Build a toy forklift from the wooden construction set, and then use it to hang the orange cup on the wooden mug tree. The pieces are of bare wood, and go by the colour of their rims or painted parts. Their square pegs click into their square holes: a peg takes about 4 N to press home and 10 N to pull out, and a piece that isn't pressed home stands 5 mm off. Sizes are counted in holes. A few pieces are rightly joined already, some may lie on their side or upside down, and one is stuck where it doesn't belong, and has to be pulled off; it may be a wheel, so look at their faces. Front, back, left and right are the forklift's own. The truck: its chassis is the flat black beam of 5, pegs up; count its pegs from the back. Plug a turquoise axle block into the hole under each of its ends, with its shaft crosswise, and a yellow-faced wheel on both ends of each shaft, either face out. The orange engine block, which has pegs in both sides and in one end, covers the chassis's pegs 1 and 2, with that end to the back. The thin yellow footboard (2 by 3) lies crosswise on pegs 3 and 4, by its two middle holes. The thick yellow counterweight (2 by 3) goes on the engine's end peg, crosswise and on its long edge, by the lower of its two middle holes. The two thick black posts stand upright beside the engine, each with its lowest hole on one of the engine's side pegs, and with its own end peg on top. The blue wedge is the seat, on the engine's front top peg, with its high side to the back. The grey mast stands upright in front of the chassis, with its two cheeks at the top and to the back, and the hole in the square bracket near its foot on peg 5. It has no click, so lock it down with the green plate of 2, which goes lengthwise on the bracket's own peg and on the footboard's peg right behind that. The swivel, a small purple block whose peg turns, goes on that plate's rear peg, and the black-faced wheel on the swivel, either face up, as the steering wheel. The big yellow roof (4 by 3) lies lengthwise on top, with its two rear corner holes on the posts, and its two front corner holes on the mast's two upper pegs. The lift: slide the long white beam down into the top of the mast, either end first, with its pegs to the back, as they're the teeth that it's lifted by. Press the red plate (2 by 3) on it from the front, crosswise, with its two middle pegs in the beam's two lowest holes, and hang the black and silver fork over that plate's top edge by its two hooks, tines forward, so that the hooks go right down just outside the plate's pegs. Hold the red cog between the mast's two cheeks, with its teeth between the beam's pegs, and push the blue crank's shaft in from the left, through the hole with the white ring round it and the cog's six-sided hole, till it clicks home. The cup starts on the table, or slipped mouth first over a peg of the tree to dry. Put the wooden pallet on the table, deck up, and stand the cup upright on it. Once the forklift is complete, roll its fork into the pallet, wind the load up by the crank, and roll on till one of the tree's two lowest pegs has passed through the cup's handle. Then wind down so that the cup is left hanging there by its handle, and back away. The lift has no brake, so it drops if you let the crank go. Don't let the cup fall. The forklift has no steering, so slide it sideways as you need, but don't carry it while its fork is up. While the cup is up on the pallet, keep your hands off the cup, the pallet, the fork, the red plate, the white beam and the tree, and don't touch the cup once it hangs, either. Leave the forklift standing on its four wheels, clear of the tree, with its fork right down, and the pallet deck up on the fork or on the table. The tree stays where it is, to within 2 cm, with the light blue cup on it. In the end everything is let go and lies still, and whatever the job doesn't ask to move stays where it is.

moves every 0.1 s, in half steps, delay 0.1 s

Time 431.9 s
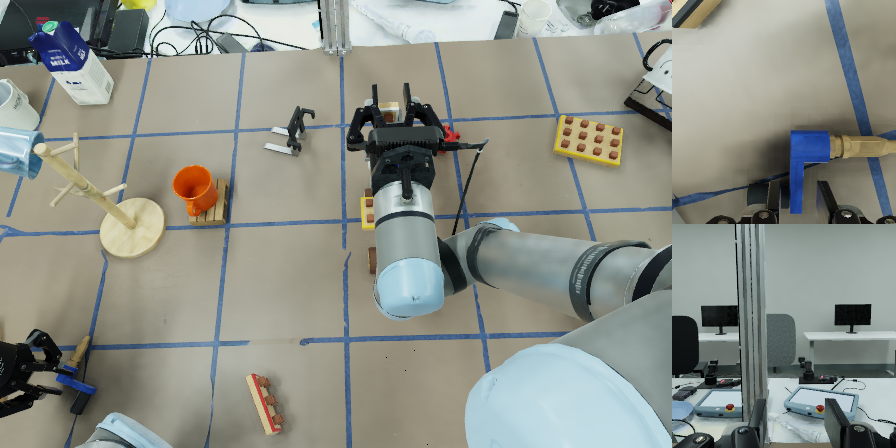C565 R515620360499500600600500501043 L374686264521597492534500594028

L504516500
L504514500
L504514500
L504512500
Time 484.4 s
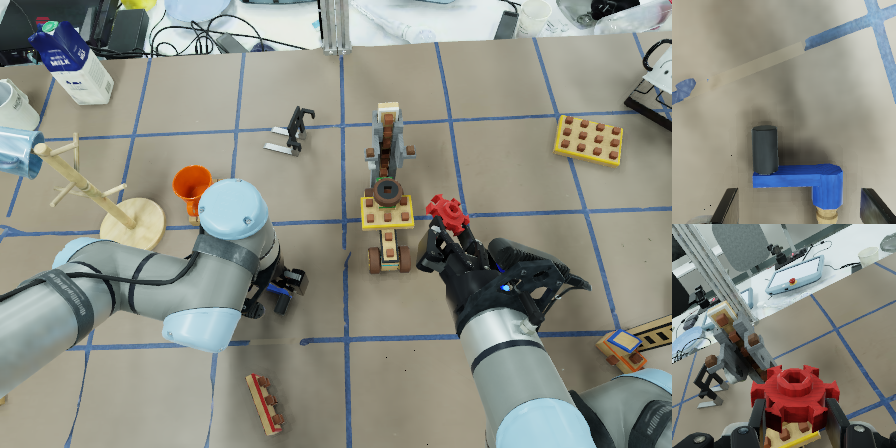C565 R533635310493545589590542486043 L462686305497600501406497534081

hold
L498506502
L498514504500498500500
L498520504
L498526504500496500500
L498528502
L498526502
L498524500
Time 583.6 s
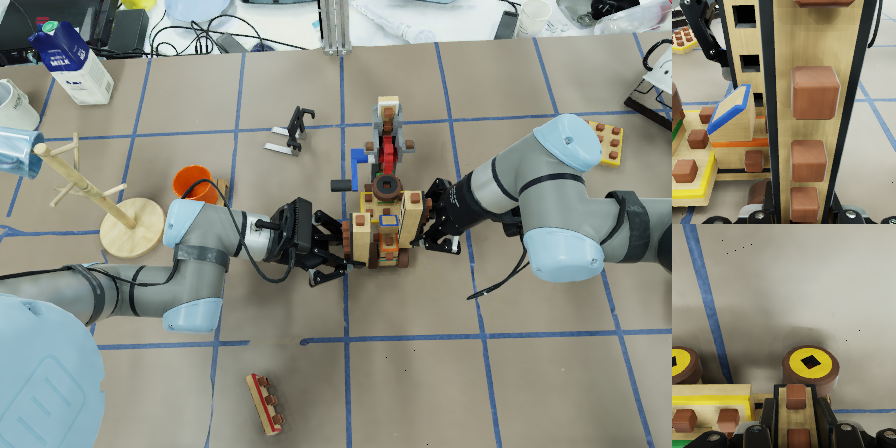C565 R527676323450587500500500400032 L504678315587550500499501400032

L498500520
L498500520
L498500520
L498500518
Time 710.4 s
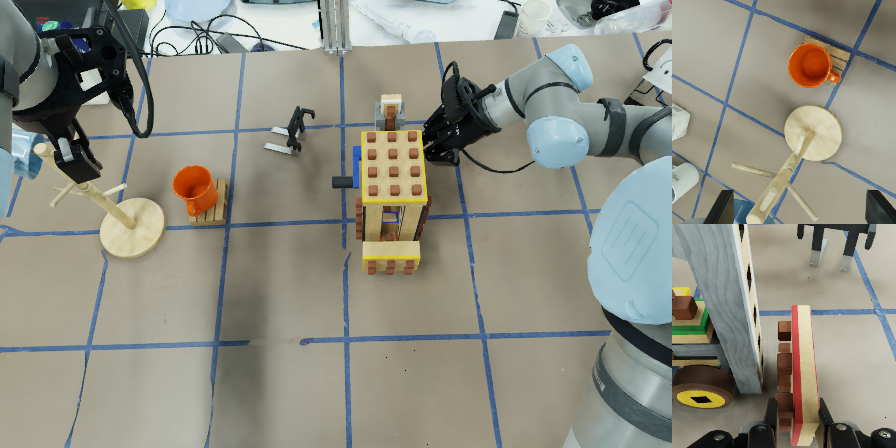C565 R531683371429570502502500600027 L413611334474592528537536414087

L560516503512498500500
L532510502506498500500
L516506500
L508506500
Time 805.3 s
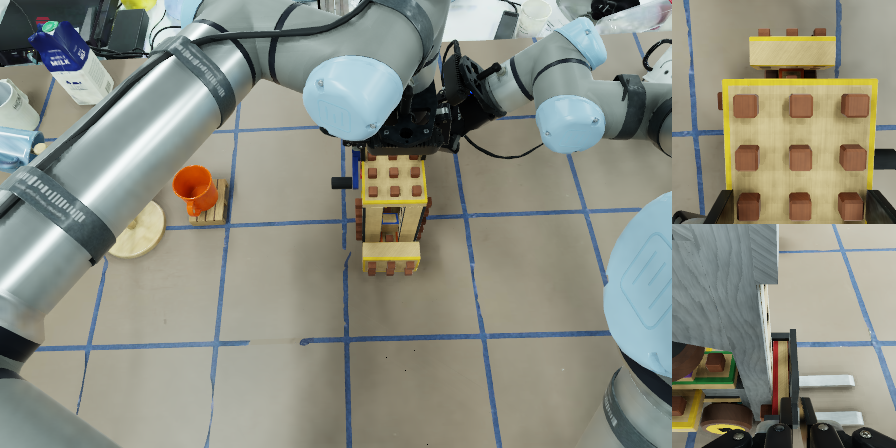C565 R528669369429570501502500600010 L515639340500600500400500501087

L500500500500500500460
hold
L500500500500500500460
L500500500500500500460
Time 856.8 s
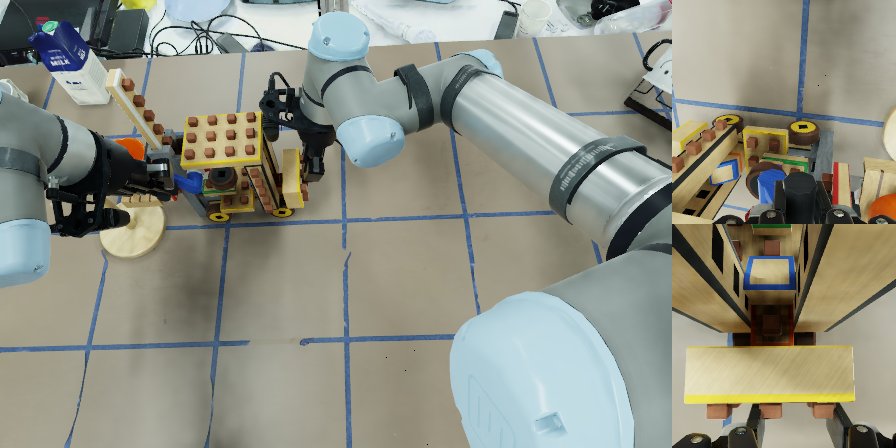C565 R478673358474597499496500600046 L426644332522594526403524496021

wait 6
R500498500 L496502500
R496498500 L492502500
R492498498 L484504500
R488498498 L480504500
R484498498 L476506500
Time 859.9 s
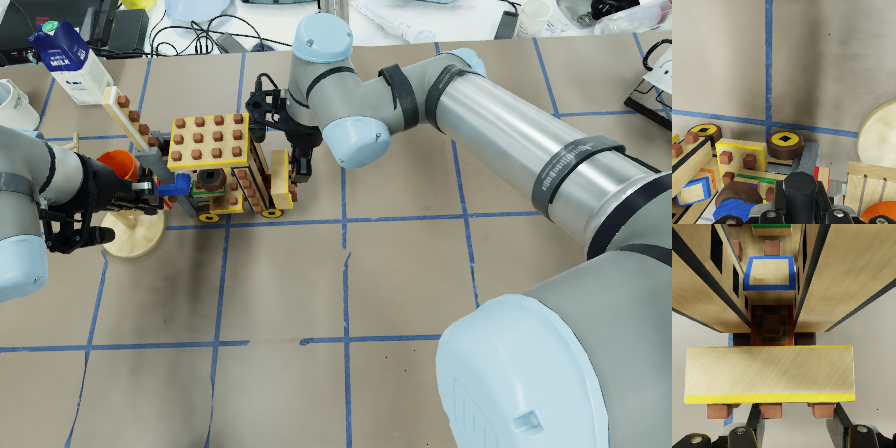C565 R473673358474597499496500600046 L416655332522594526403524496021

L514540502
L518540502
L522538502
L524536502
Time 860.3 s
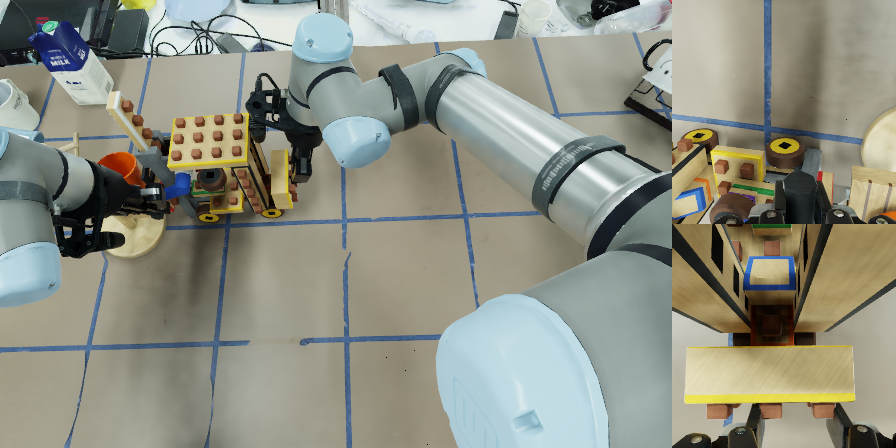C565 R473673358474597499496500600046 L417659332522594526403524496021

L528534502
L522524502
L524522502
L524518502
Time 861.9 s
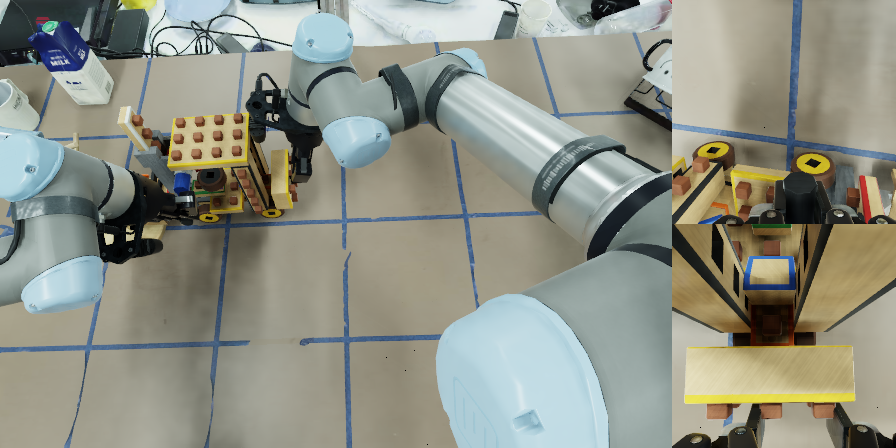C565 R473673358474597499496500600046 L427666332522594526403524496021

L510502502
L510502502
L508500504
L508500504
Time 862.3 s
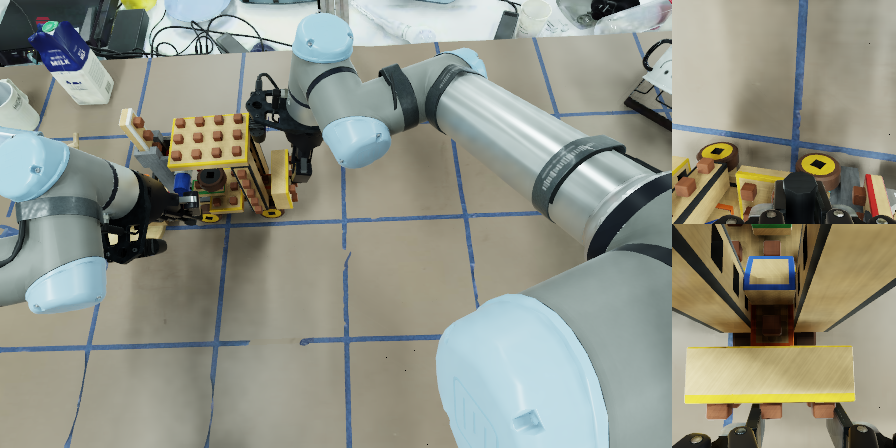C565 R473673358474597499496500600046 L429666332522594526403524496021

L508500504
L508500504
L508500502
L506500502
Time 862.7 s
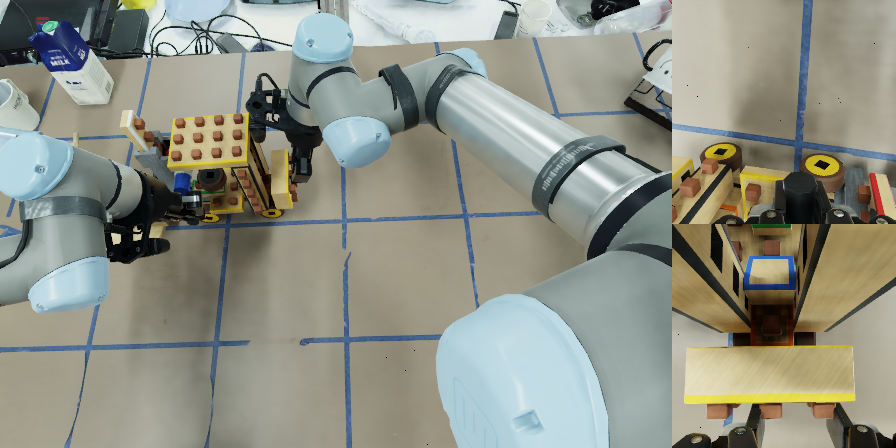C565 R473673358474597499496500600046 L430666332522594526403524496021

L506500502
L506500502
L506498504
L506498504
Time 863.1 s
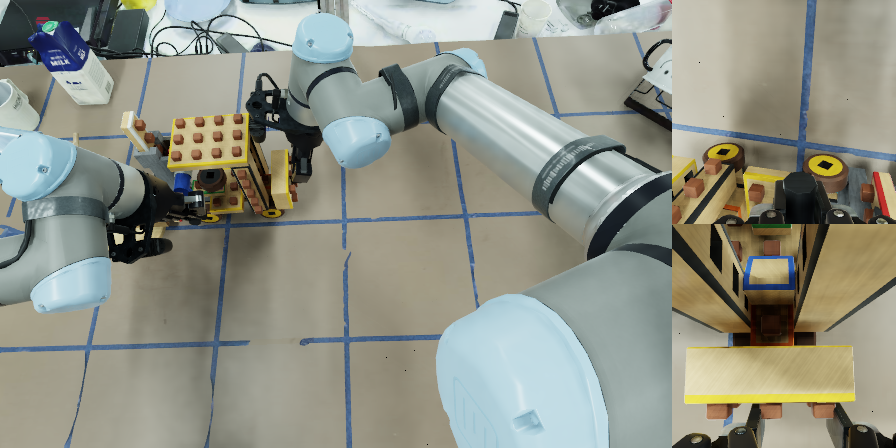C565 R473673358474597499496500600046 L431666332522594526403524496021

L504500504
L502500504
hold
hold
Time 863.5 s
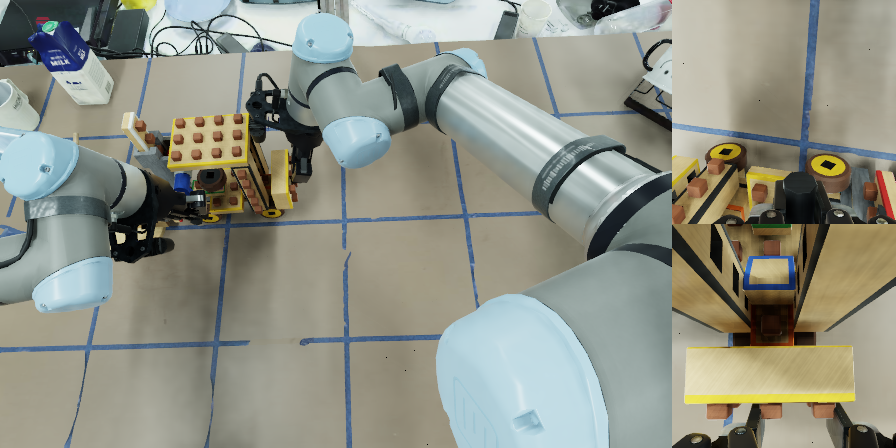C565 R473673358474597499496500600046 L432666332522594526403524496021

hold
R508498500 L508500502
R514498500 L514500502
R524498500 L524500502
R532498502 L532500502
R538498502 L538498502
R542498502 L544498502
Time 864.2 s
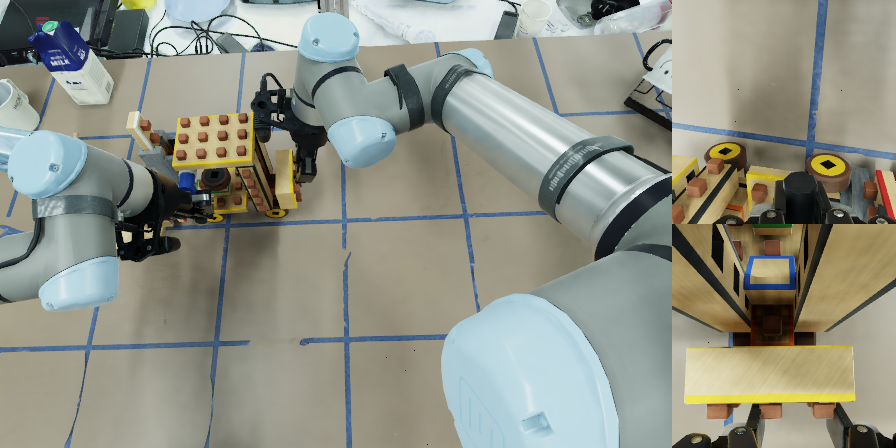C565 R476673358475597499496500600046 L434666333522594526403524496021

R536498502 L536498502
R538498502 L538500502
R538498502 L540500504
R534498504 L536500504
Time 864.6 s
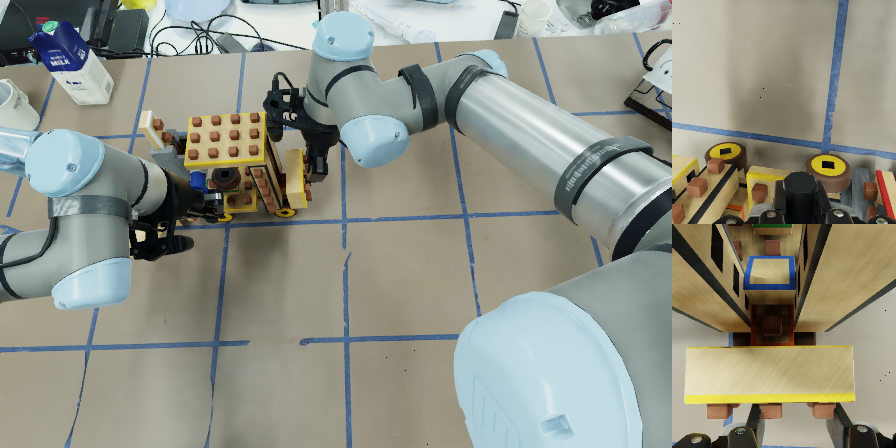C565 R480673358475597499496500600046 L439666333522594526403524496021

R538498504 L538500504
R540498504 L540500502
R538498504 L538500502
R540498504 L540500502
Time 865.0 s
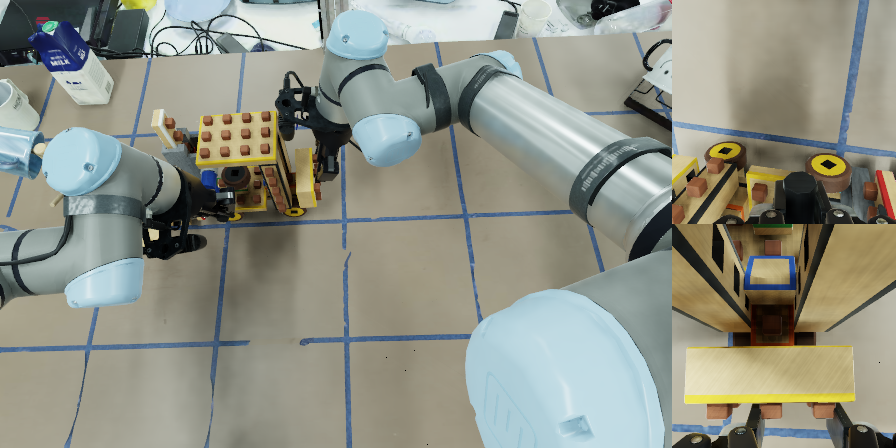C565 R485673358475597499496500600046 L444666333522594526403524496021

R542498504 L542500502
R538498502 L538500502
R540498502 L540498502
R540498502 L542498502
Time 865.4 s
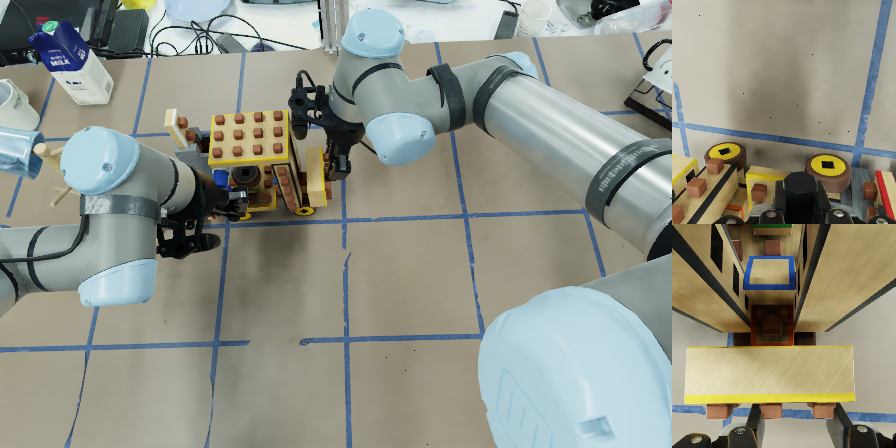C565 R490673358475597499496500600046 L448666333522594526403524496021

R532498502 L534498502
R534498504 L536500502
R534498504 L536500502
R534498504 L534500502
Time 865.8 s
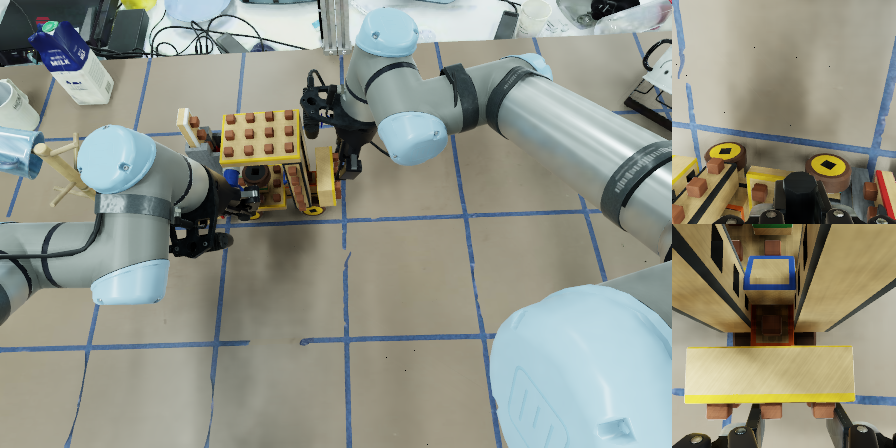C565 R495673358475597499496500600046 L453666333522594526403524496021

R534498504 L534500502
R524498502 L532498502
R516498502 L530494502
R508498502 L528492502
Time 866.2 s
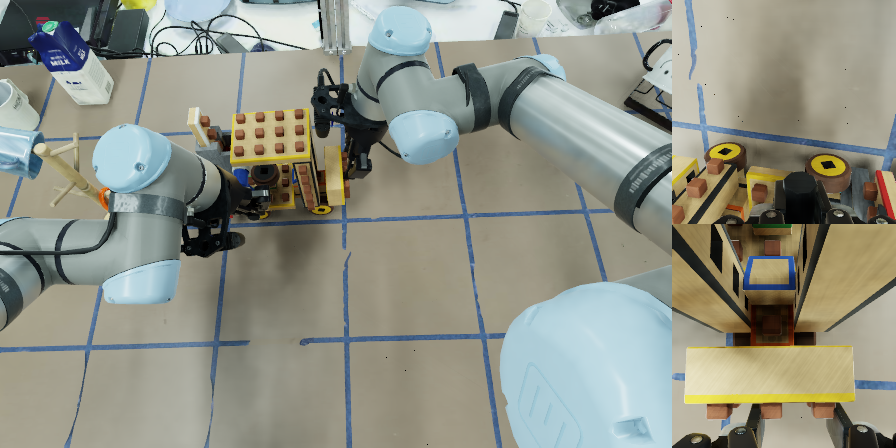C565 R498673359475597499496500600046 L457666334522594526403524496021

R504498502 L528488502
L526488502
L522486502
L520486502
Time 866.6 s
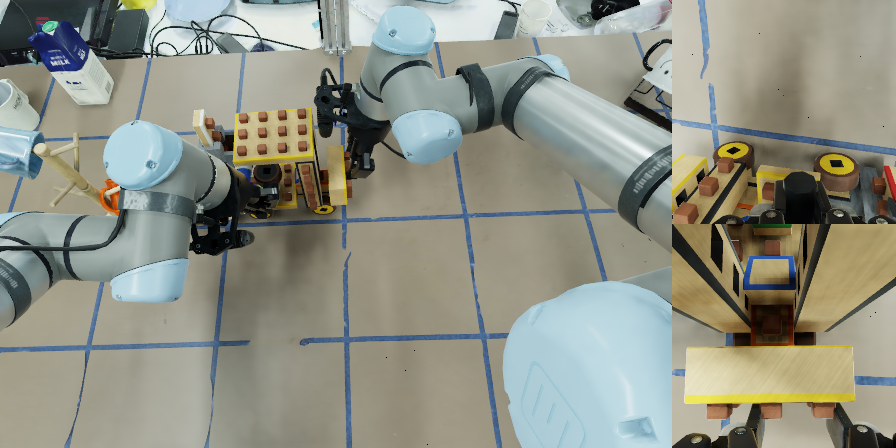C565 R499673359475597499496500600046 L461664334522594526403524496021

L518486500
L516486500
L514488500
L512488500
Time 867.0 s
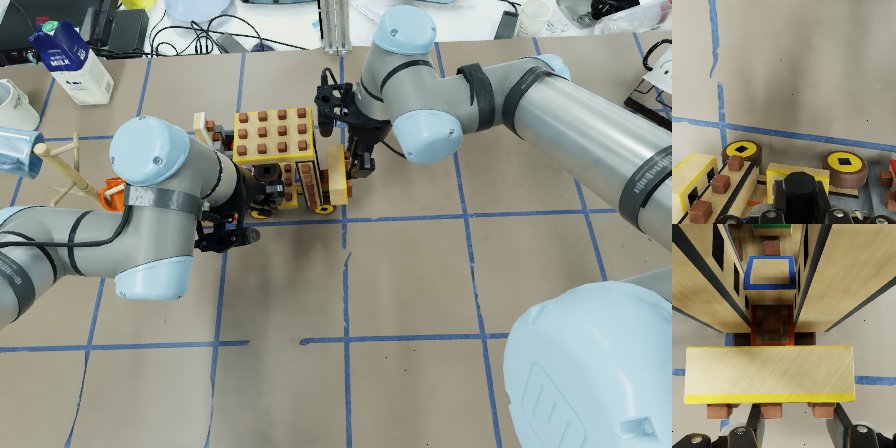C565 R499673359474597499496500600046 L463663334522594526403524496021

L510488500
L510486500
L508488500
L508488500
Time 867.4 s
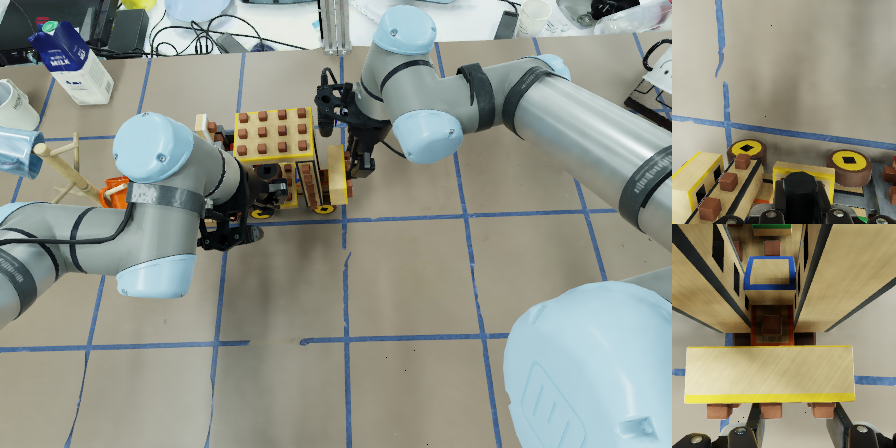C565 R499673359474597499496500600046 L464662334522594526403524496021

L506488500
L506490500
L506490500
L504492500
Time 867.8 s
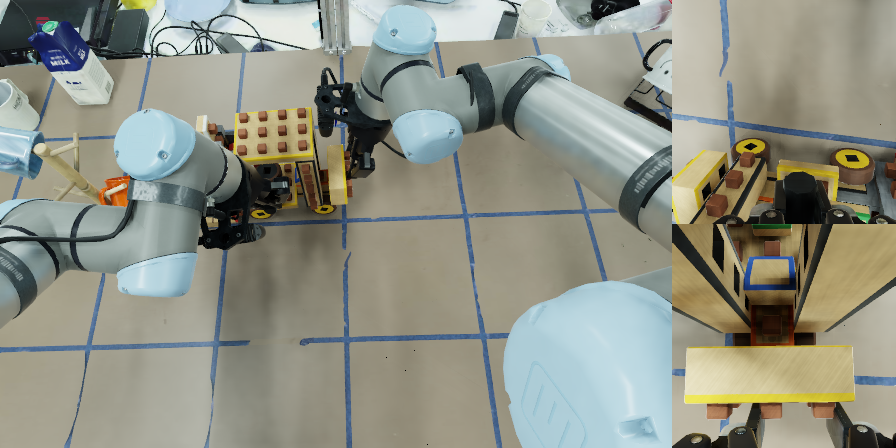C565 R499673359474597499496500600046 L465661334522594526403524496021

L504490500
L504490498
L504490498
L504490498
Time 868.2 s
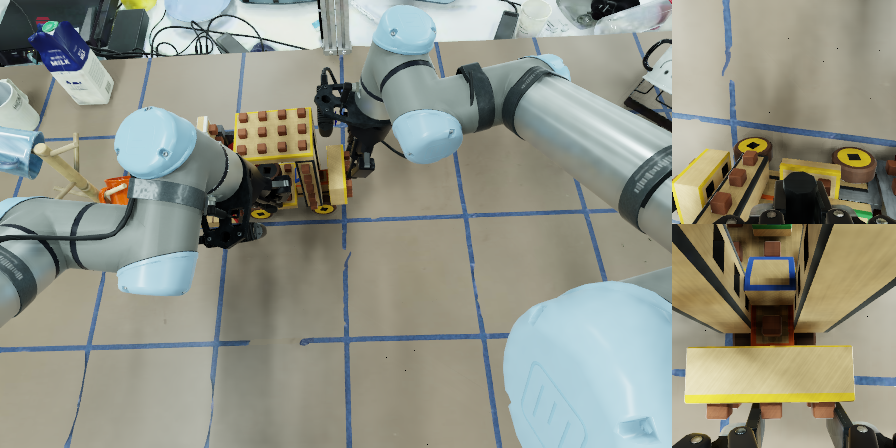C565 R499672359474597499496500600046 L465660334522594526403524496021

L504490500
L504490500
L504490500
L502492500
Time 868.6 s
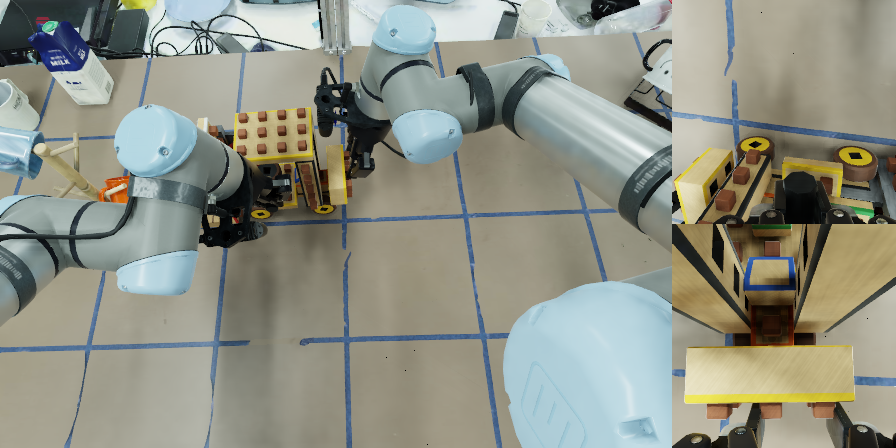C565 R499672359474597499496500600046 L466659334522594526403524496021

L502494500
L502496498
L500496498
hold
hold
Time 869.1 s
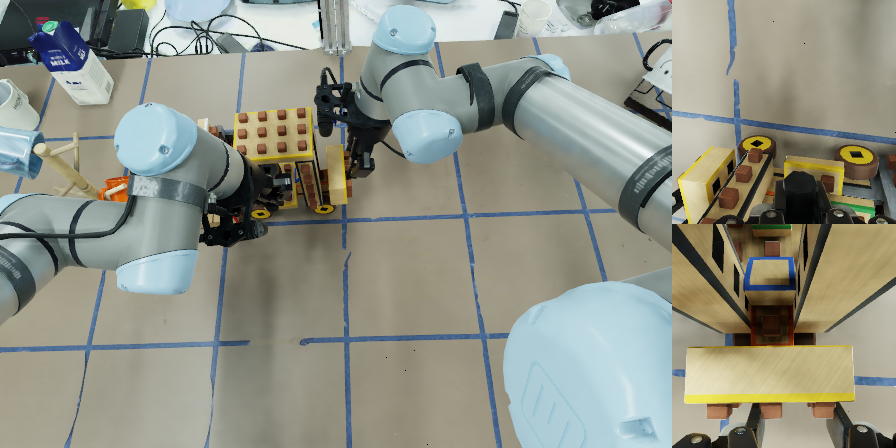C565 R499672359474597499496500600046 L466659334522594526403524496021

hold
L500500500500500500518
L500502500500500500518
L500502500500500500518
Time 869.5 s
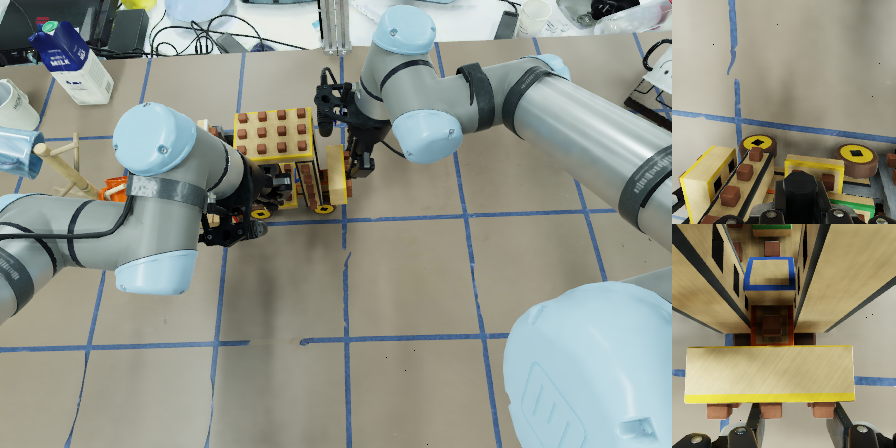C565 R499672359474597499496500600046 L466658334522594526403524496021

L500502500500500500518
L500502500500500500518
hold
hold
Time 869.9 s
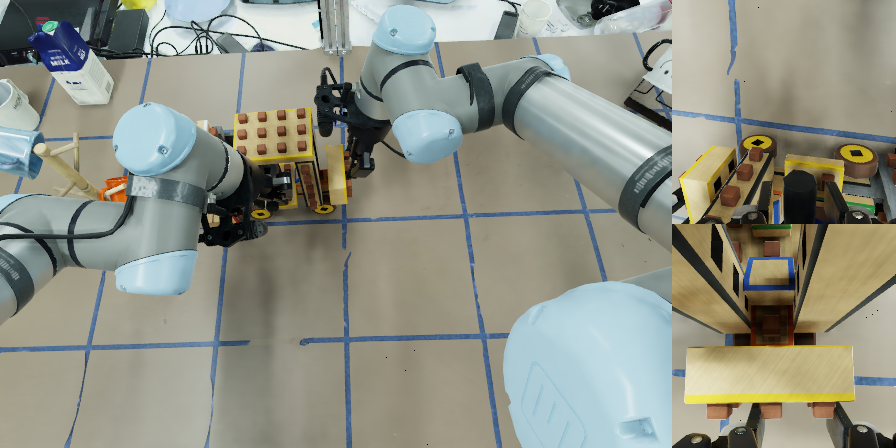C565 R499672359474597499496500600046 L466658334522594527403524496039

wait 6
L494474492
L486446484
L486422486
L488402490
L492396496
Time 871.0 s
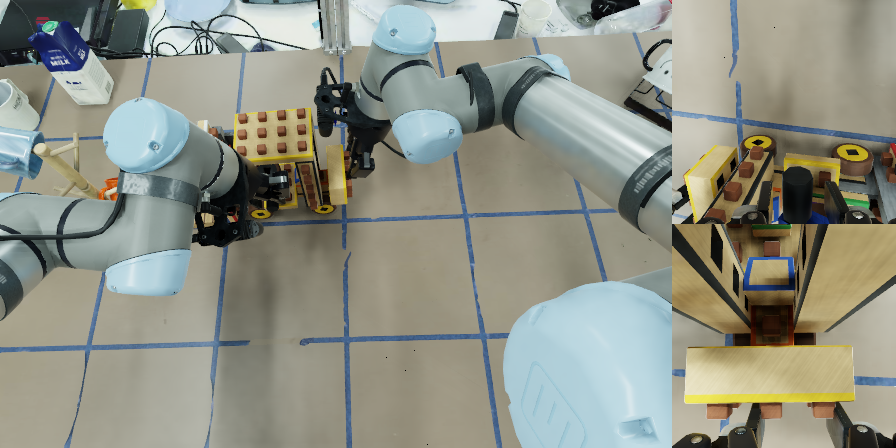C565 R499672359474597499496500600046 L465654333522594526403524496039

L496392498
L498416500
L500440500
L500464500
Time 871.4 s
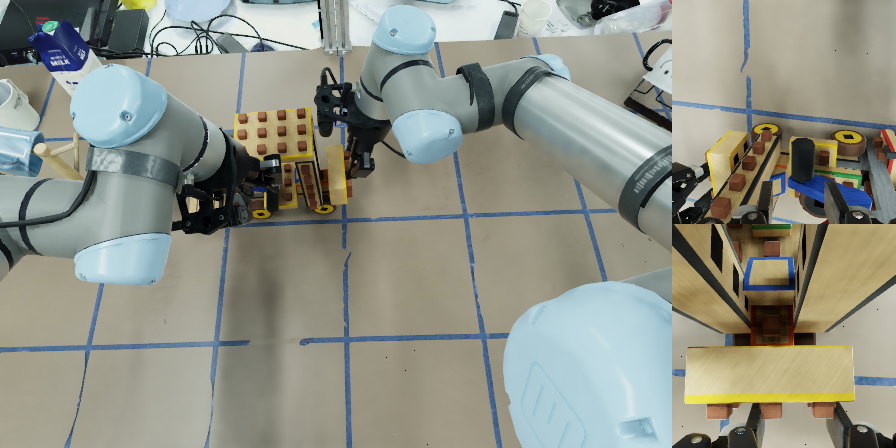C565 R499672359474597499496500600046 L465643332522594526403524496039

L500478500
L500486502
L500490502
L500494502
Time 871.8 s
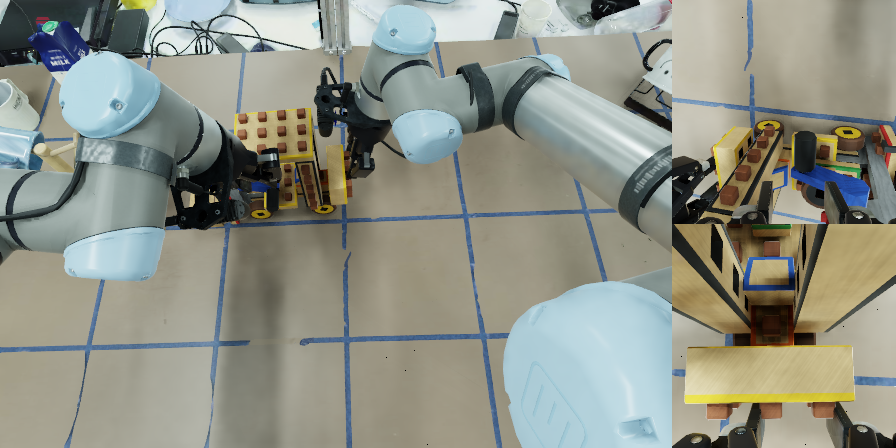C565 R499672359474597499496500600046 L465640332522594526403524496039

hold
hold
hold
hold
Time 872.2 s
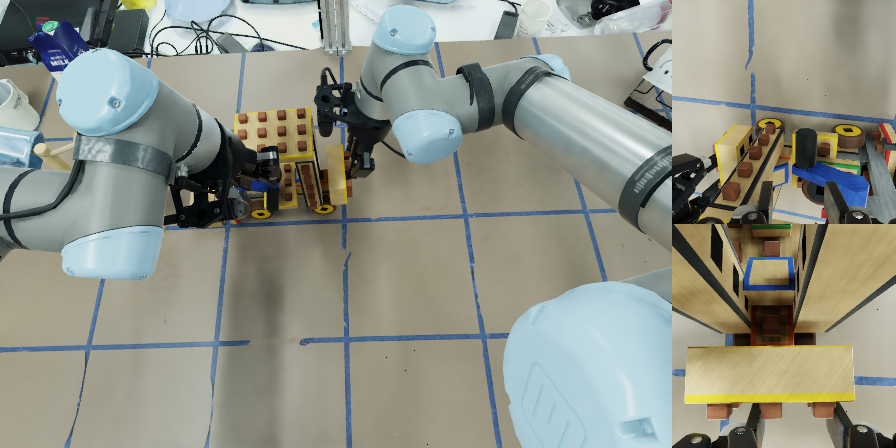C565 R499672359474597499496500600046 L465639332522594526403524496039

hold
R500500500500500500514
R500500500500500500506
R500500500500500500506
R500500500500500500506
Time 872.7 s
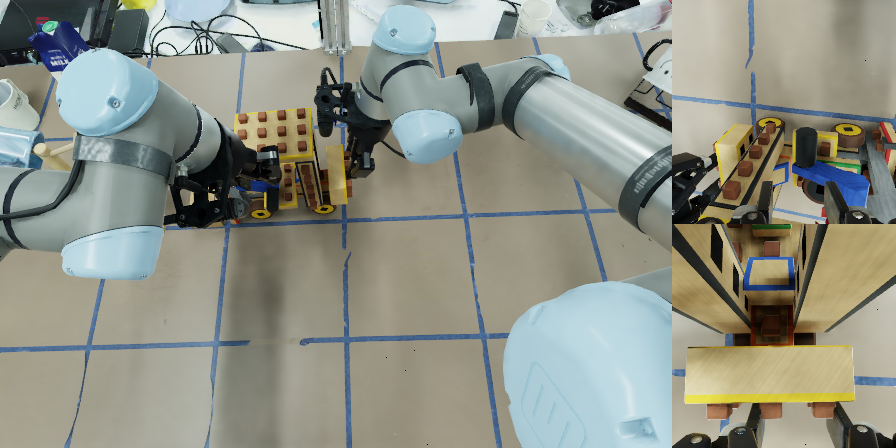C565 R499672359474597499496500600046 L465639332522594527403524496039

R500500500500500500506
hold
hold
hold
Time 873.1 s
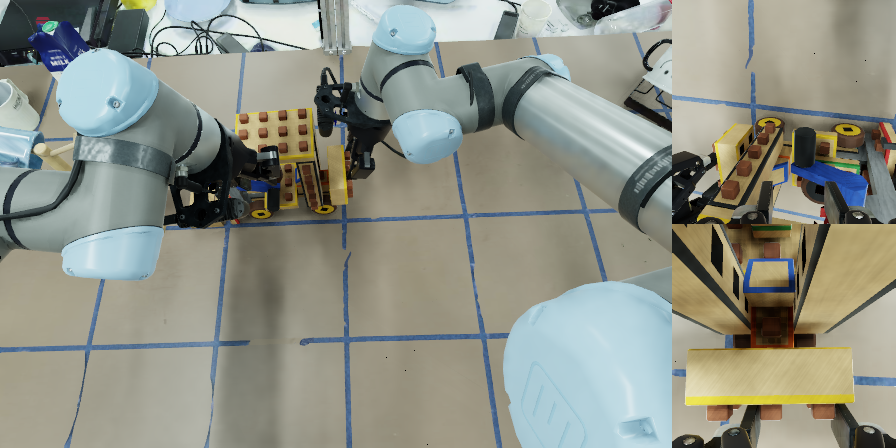C565 R499672359474597499496500600052 L465639332522594527403524496039

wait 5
R508472500
R514442500
R514418500
R510402500
R506396500
R504394500
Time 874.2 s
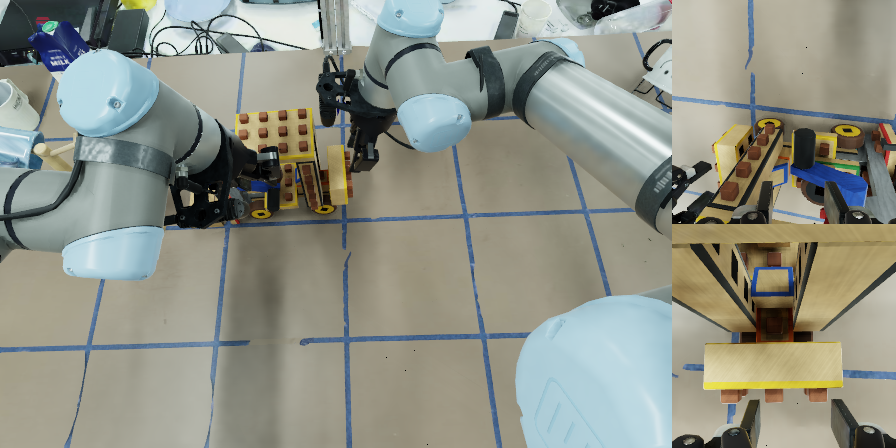C565 R501665359474597499496500600052 L465639332522594526403524496039

R502418500
R500442500
R500466500
R500482500
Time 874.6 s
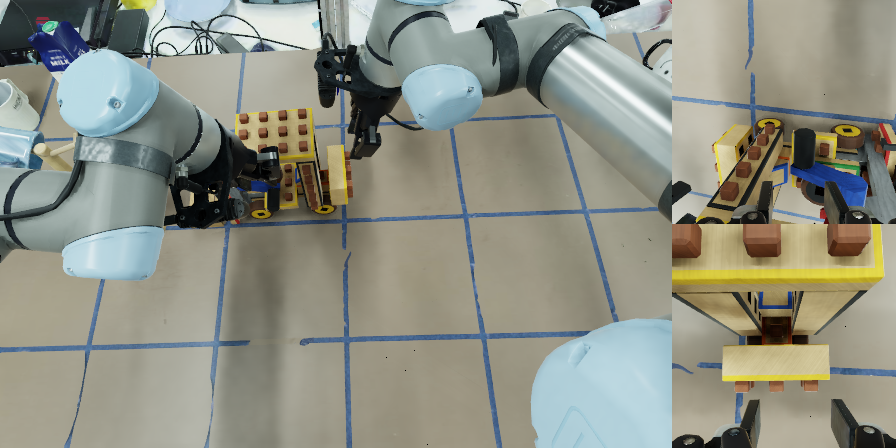C565 R501655359474597499496500600052 L465639332522594526403524496039

R500490500
hold
hold
R500506502
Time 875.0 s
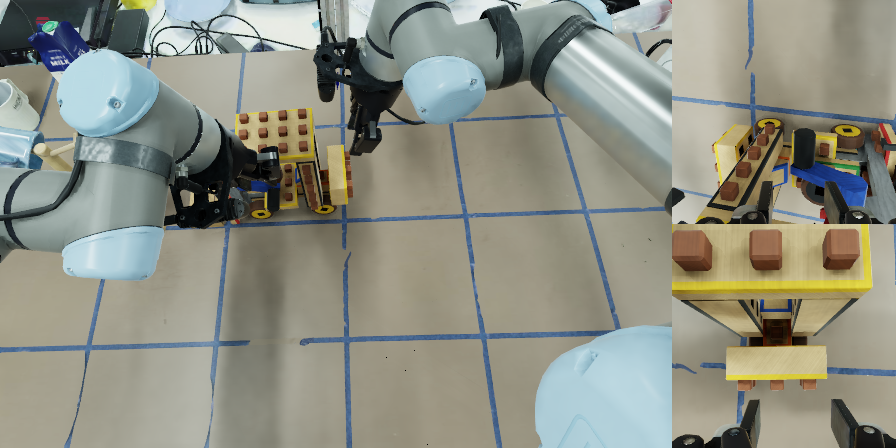C565 R501652359474597499496500600052 L465639332522594526403524496039

R500506502
R500506502
R500506500
R500506500
R500506498
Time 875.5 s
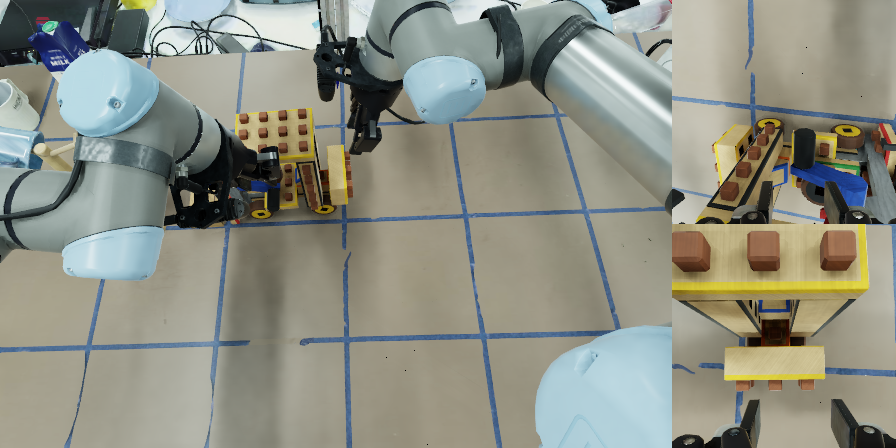C565 R501652359474597500496499600052 L465639332522594526403524496039

R500504498
hold
hold
hold
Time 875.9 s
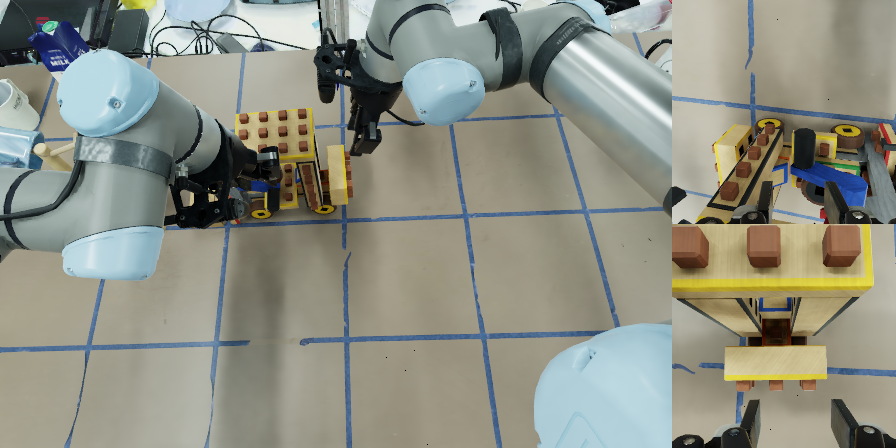C565 R501653359474597499496500600052 L465639332522594526403524496039

hold
hold
hold
hold
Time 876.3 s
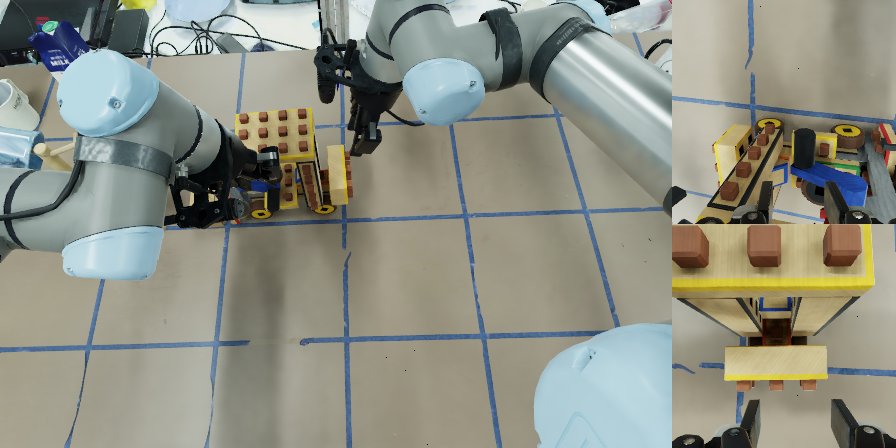C565 R501653359474597499496500600052 L465639332522594526403524496039

hold
hold
hold
hold
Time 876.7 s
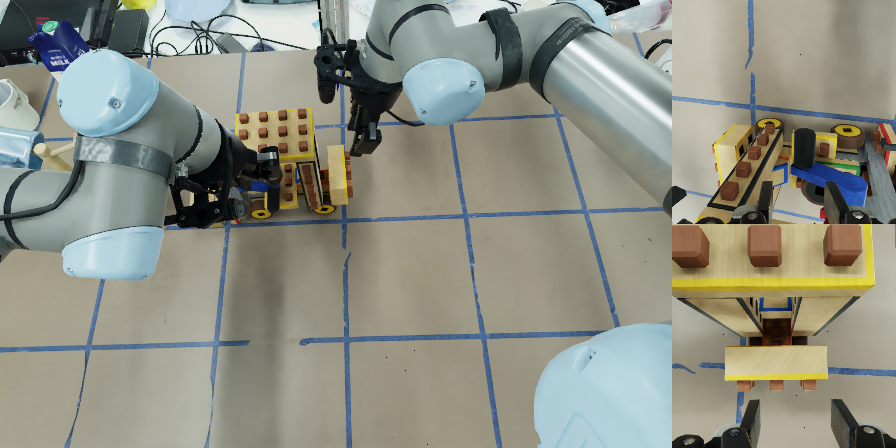C565 R501653359474597499496500600052 L465639332522594526403524496039

hold
hold
hold
hold
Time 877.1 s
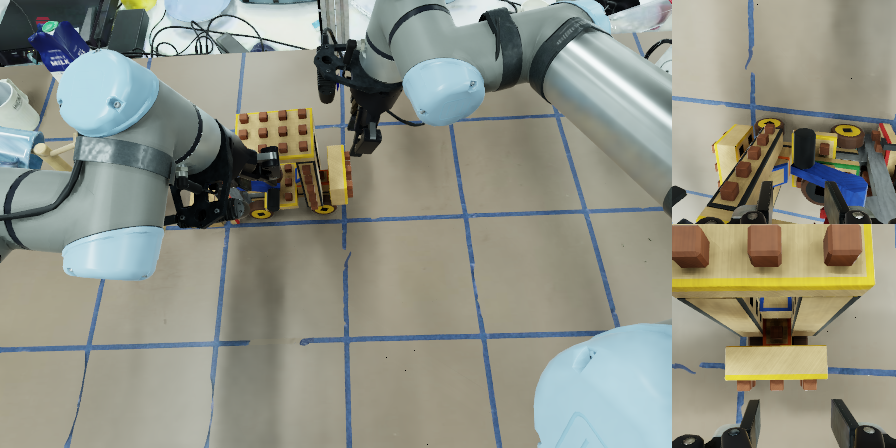C565 R501653359474597499496500600052 L465639332522594526403524496039

done
